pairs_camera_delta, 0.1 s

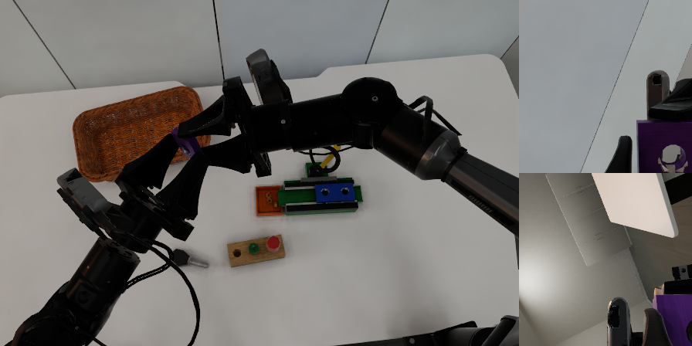R -80 -38 484, -97 18 19, 26 65 72, 40. L -93 -23 475, 55 -84 6, 67 40 -62, 55. Camera 846, 0 -38 -92

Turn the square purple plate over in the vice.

R: rotation rx=-0.1 ry=+0.1 rz=+0.0 grip=-40 | L: position x=+1 y=-4 z=+4 rotation rx=-0.4 ry=-0.2 rz=+0.0 grip=+1
